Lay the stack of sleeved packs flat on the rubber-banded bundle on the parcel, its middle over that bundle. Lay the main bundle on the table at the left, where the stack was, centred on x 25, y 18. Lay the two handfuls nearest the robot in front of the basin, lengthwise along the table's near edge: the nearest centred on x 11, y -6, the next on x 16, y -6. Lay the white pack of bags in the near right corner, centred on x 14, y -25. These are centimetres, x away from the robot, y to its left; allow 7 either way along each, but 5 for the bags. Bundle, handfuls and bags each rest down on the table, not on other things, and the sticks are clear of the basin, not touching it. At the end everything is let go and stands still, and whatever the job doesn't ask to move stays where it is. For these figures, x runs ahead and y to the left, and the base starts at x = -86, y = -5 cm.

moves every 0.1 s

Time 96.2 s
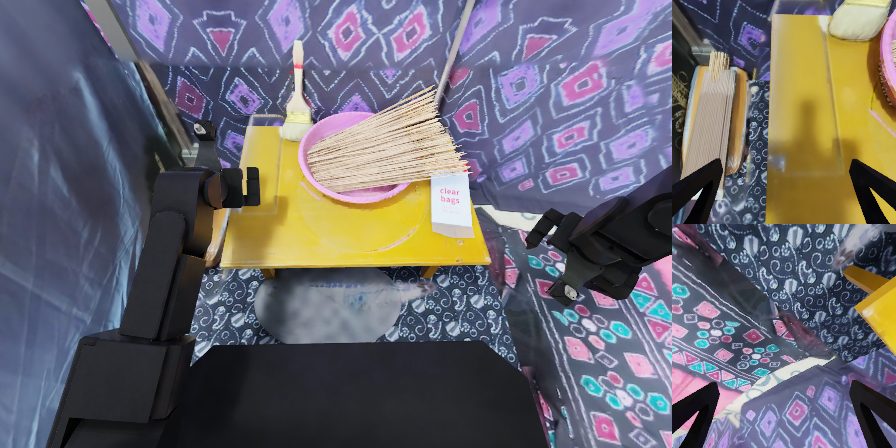C560 R598620300512598513427500569099e641537256 L449615340499575566600500502099e431602235

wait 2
B500498505
B500496511
B499493516
B498491519
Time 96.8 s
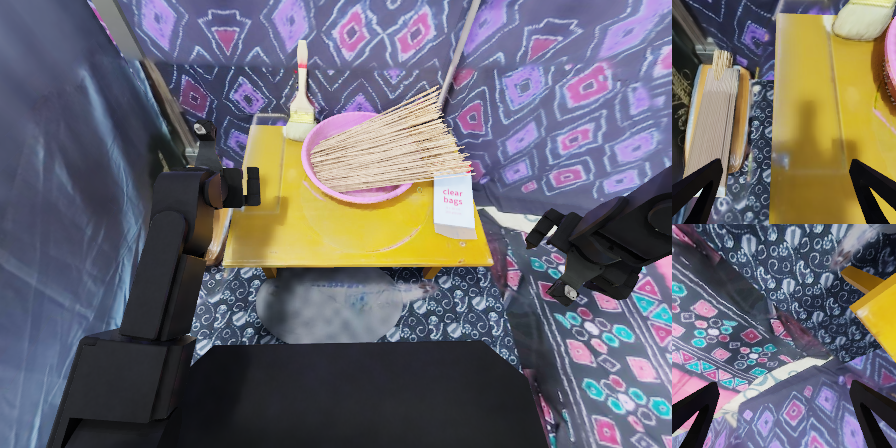C560 R598621301512598513427500568099e641538257 L449616341499575566600500502099e431603236

B498490520
B497490520
B497490520
B497490520
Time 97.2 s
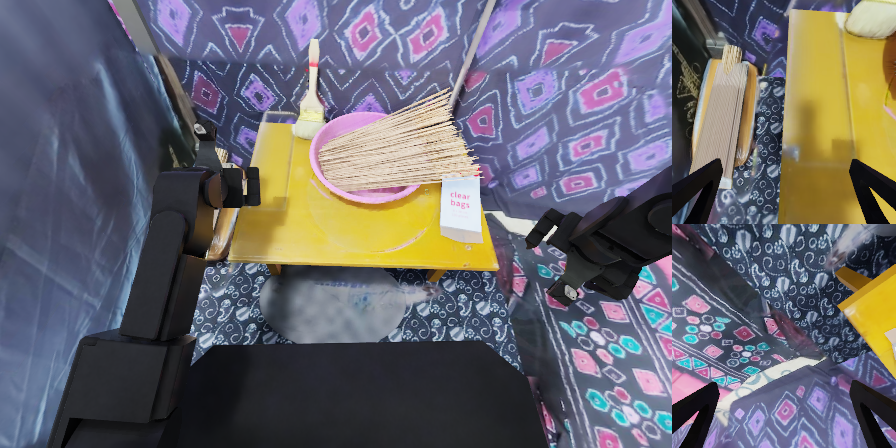C560 R598620300512598513427500568099e641537256 L449615340498575566600500502099e431602235

B497489520
B496489520
B496489520
B496490520
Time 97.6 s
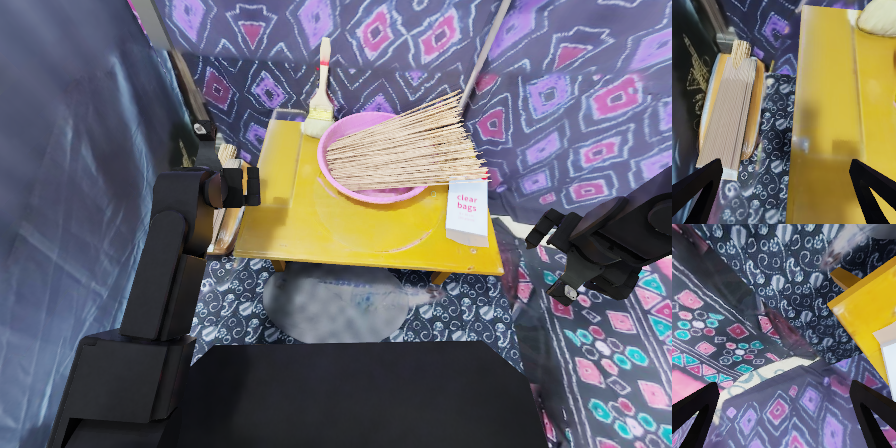C560 R597622298512598513428500569099e640539254 L449617340499575566600500501099e430604235

B496490521
B496490520
B496490520
B496490520
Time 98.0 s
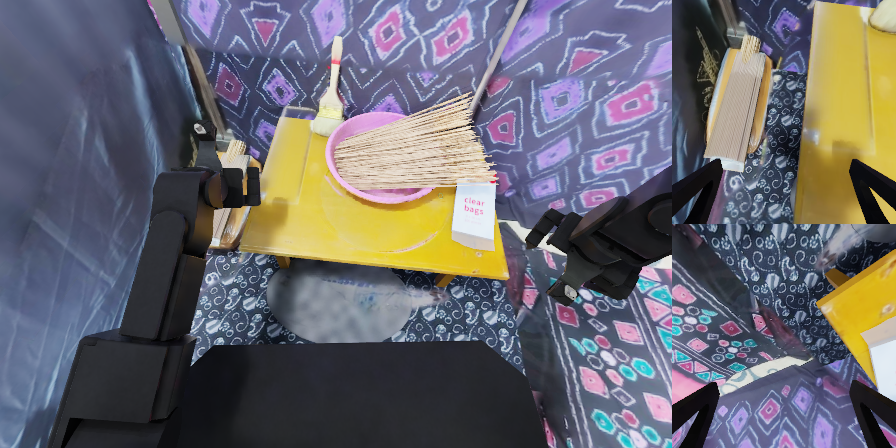C560 R597622298512598513428500569099e640539254 L449617340499575566600500501099e430604235

B497490520
B497490520
B497490521
B496490520
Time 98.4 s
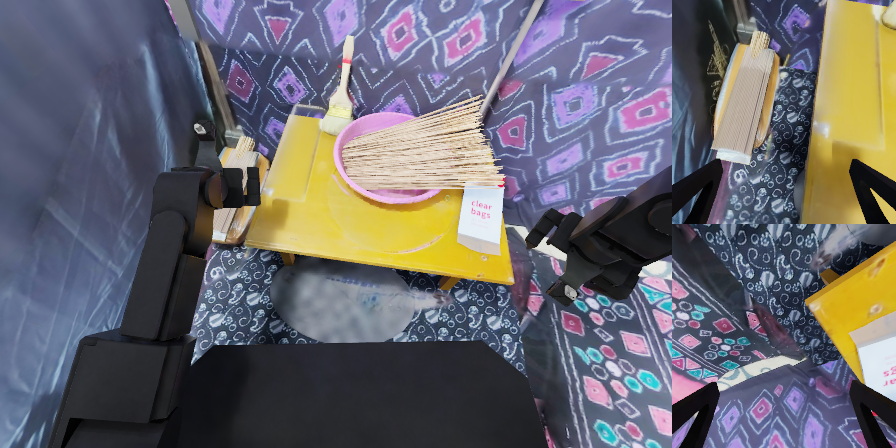C560 R597622298512598513428500569099e640539254 L449617340499575566600500501099e430604235

B496490520
B496489520
B496489520
B496489520
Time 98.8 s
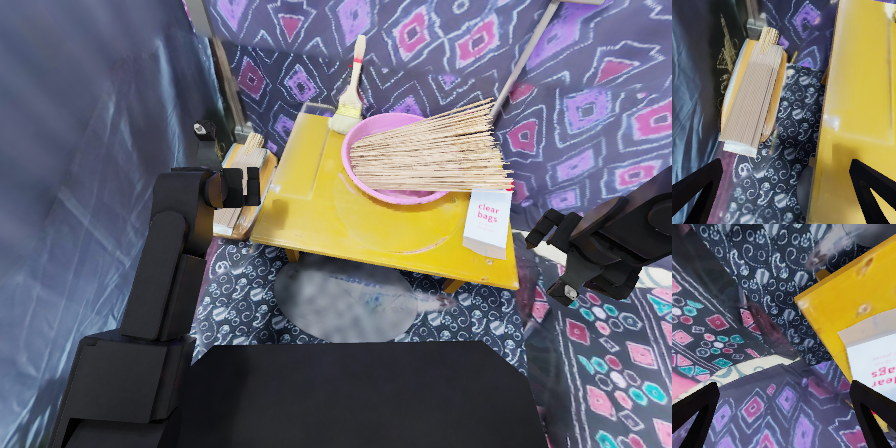C560 R595621300512598513428500569099e637538256 L446616342499575566600500501099e427603237

B496490520
B496490520
B496490520
B496490520
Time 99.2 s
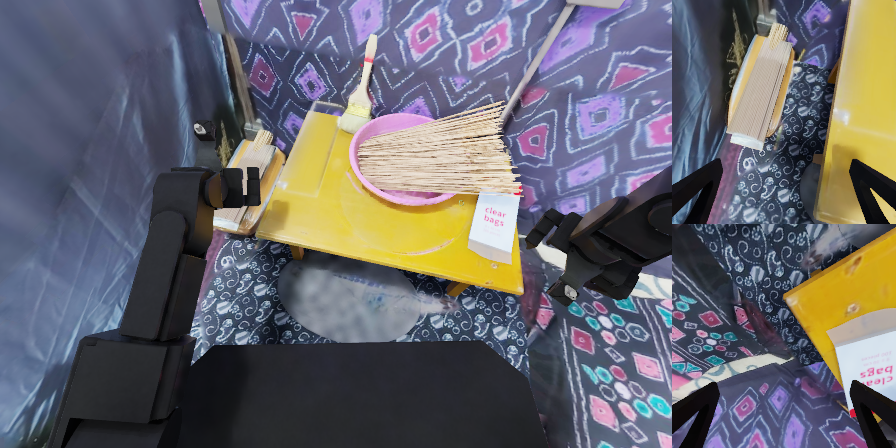C559 R597621304512598513427500569099e639539259 L448617343499575566600500502099e430603239

B496490520
B496490520
B496490520
B497490521
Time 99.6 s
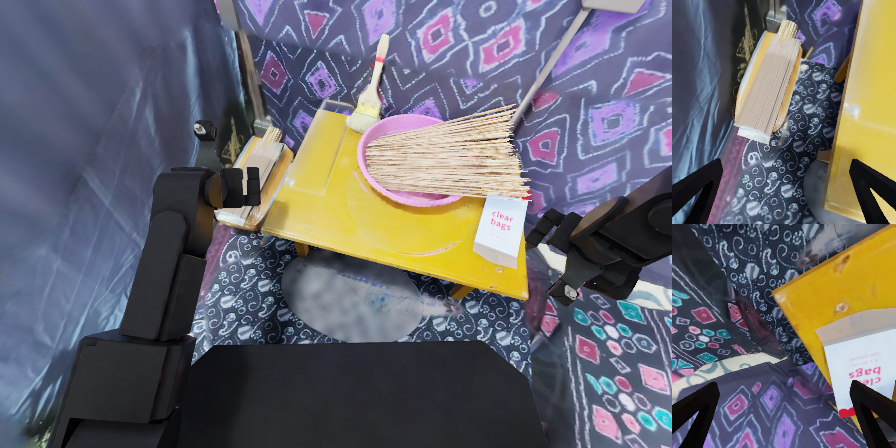C559 R597621304512598513427500569099e639539259 L448617343499575566600500502099e430603239

B497490520
B497490520
B497490520
B497490520
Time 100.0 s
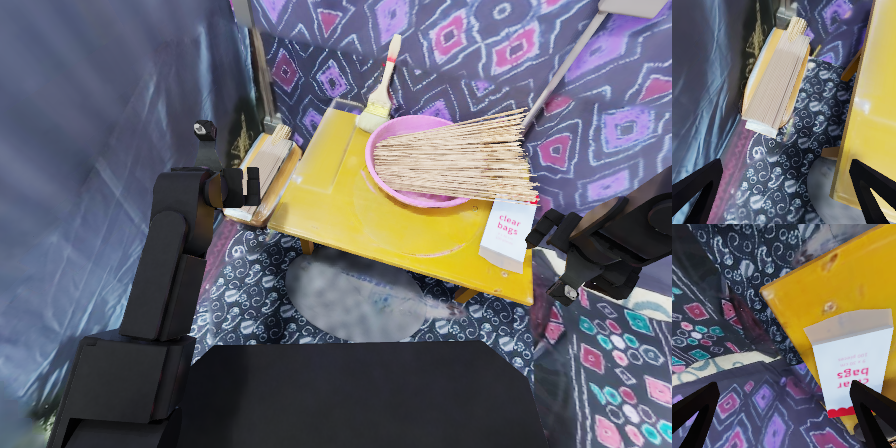C560 R597622303512598513427500569099e640539258 L448617343499575566600500501099e430604238

B497490521
B497489521
B497489520
B498489520
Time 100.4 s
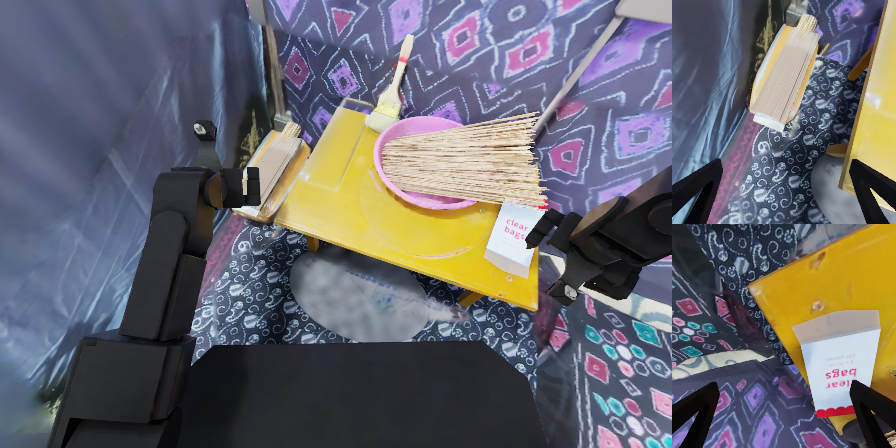C560 R597622303512598513427500569099e640539258 L448617343499575566600500501099e430604238

B498489520
B498489520
B498489520
B498489520
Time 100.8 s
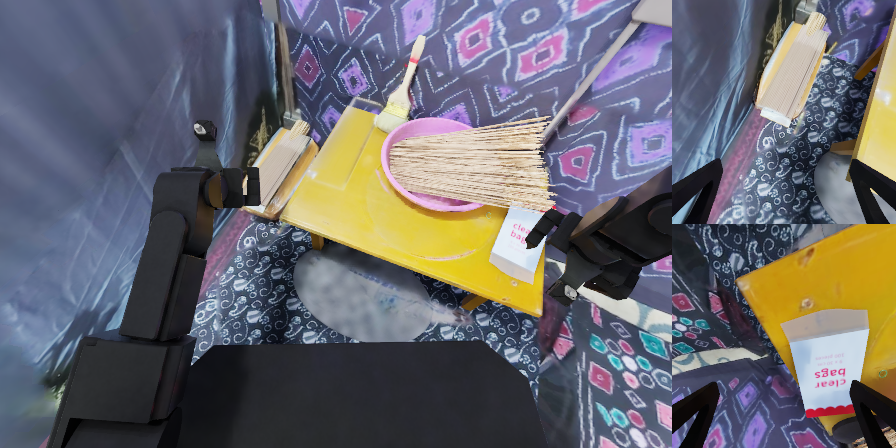C560 R600620298512598513427500568099e643537254 L450615336498575566600500502099e433602231

B498489520
B498490520
B498490520
B498490520
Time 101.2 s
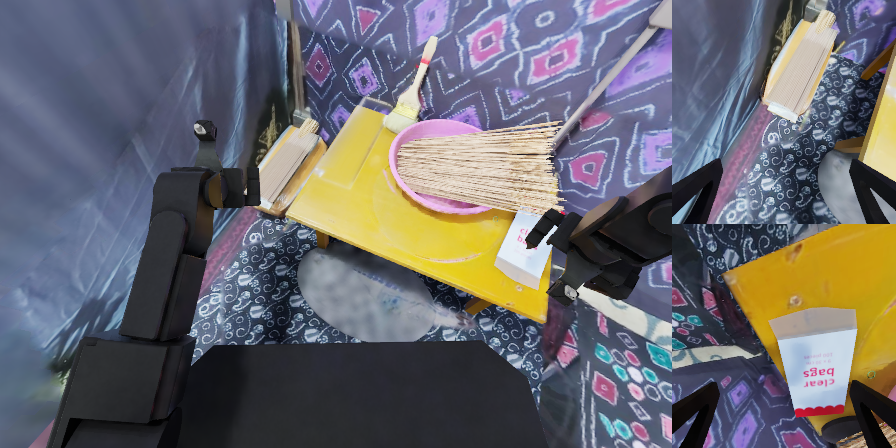C560 R600620298512598513427500568099e643537254 L450615336498575566600500502099e433602231

B498489520
B498489520
B498489520
B498489520
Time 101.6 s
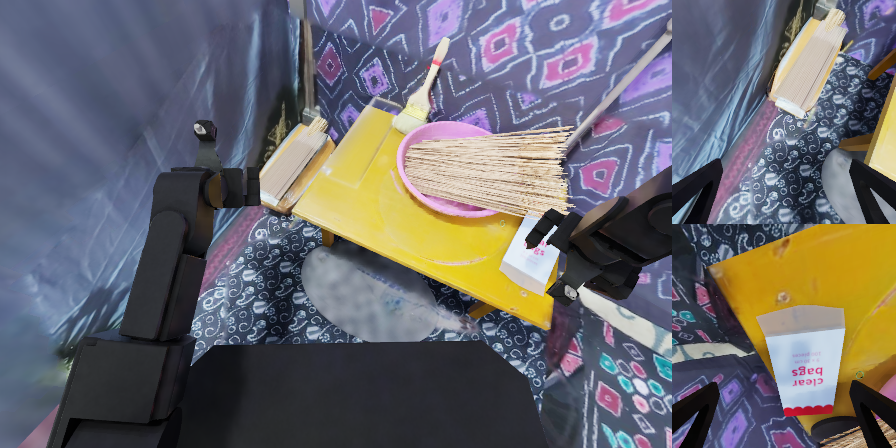C560 R600620298512598513427500568099e643537254 L450615336498575566600500502099e433602231

B498489521
B498489520
B498489520
B498489520
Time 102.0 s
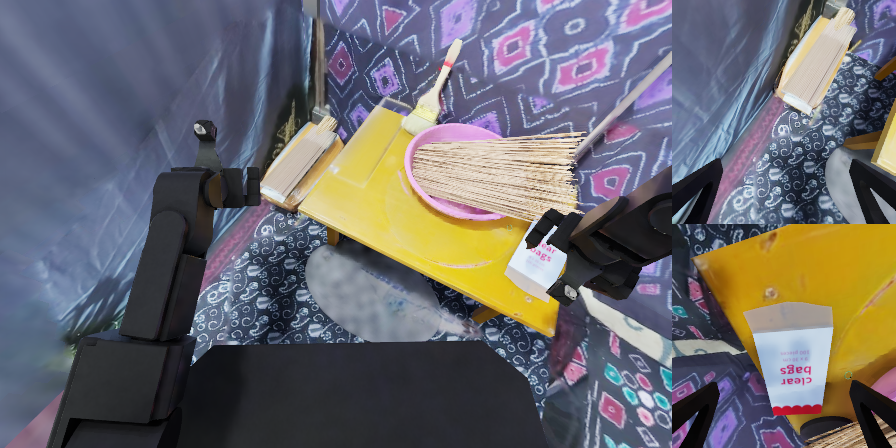C560 R600620298512598513427500568099e643537254 L450615336498575566600500502099e433602231

B498489520
B497489520
B497489520
B498492515
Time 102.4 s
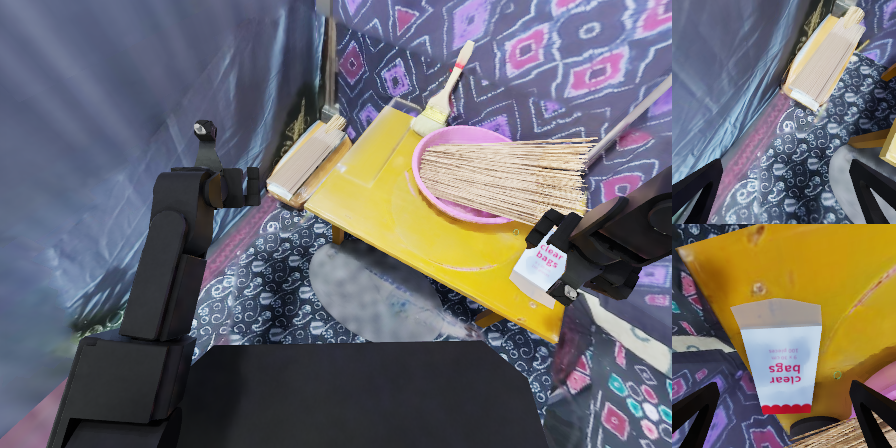C560 R599623301512598513427500569099e642541256 L450619341499575566600500501099e432605236

B499494509
hold
hold
hold
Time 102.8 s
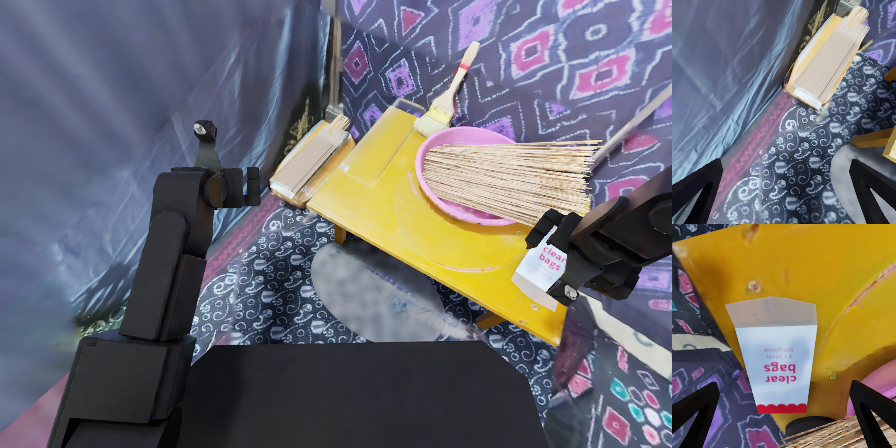C560 R600623300512598513428500569099e642541256 L451619341499575566600500501099e432605237

hold
R503506500
R504513500500499500500
R507518498
R509520497498499499500
